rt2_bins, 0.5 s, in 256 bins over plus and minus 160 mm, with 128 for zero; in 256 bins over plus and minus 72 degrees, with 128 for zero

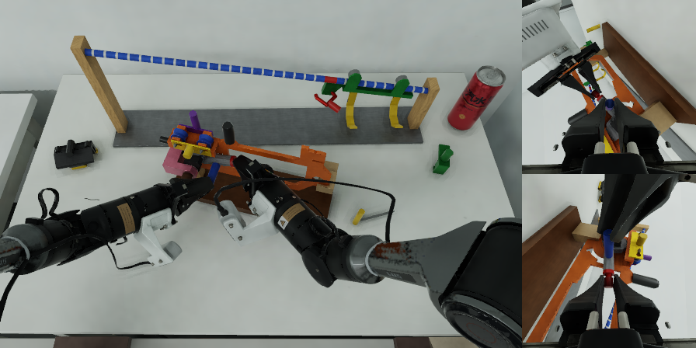R 340 34 138, 79 59 -17, 3 25 97, 13. L 303 102 128, 55 -76 -34, 16 50 -85, 13. Camera -4 -7 705, 50 2 -87, 1 -100 -1

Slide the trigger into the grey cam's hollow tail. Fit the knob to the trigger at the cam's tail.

0 128 128 128 128 128 128 255 127 129 127 128 129 129 181
